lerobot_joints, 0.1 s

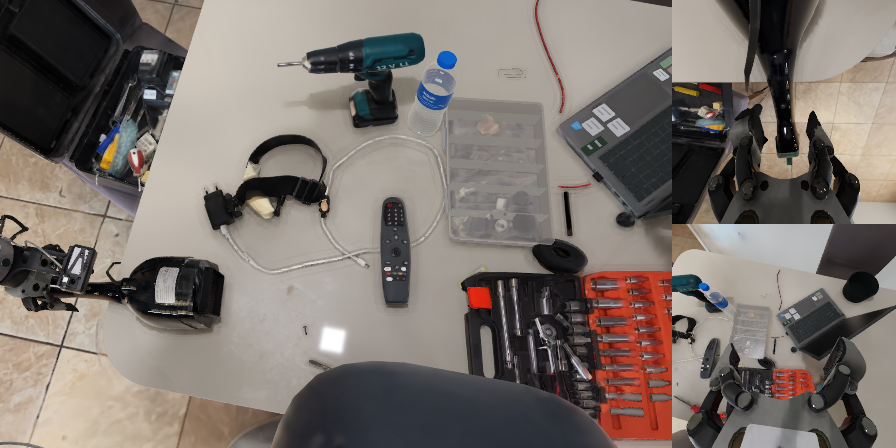R joints -32 -37 77 -100 -29 5 81, 557 -356 375, 78 19 -59, 24 -97 1, 121. L joints 129 22 -76 -81 74 -31 40, 258 509 26, 2 -40 -92, -100 -5 -1, 57. Camera 170 44 953, 30 6 -95, 20 -98 0
{"right_j1.pos": -31.6, "right_j2.pos": -36.9, "right_j3.pos": 77.5, "right_j4.pos": -100.2, "right_j5.pos": -28.9, "right_j6.pos": 5.1, "right_j7.pos": 80.7, "right_grip.pos": 100, "left_j1.pos": 129.2, "left_j2.pos": 21.9, "left_j3.pos": -76.1, "left_j4.pos": -81.0, "left_j5.pos": 74.0, "left_j6.pos": -30.9, "left_j7.pos": 39.8, "left_grip.pos": 47}

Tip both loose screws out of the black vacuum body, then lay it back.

{"right_j1.pos": -31.6, "right_j2.pos": -36.9, "right_j3.pos": 77.5, "right_j4.pos": -100.2, "right_j5.pos": -28.9, "right_j6.pos": 5.1, "right_j7.pos": 80.7, "right_grip.pos": 100, "left_j1.pos": 129.3, "left_j2.pos": 21.9, "left_j3.pos": -76.2, "left_j4.pos": -80.9, "left_j5.pos": 74.0, "left_j6.pos": -30.9, "left_j7.pos": 39.8, "left_grip.pos": 47}
